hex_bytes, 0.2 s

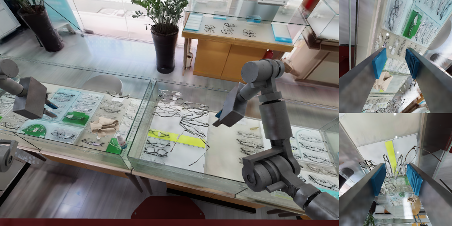R 208 568 379, -24 97 10, -39 0 -92, 37. L -530 600 445, 6 97 22, -17 -20 96, 35. Base. Head 0 55. Camera 704, 1 81 59, 100 -1 0

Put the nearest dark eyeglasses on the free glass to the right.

80080080080080080083780080080080080080086F80D7FD840800800
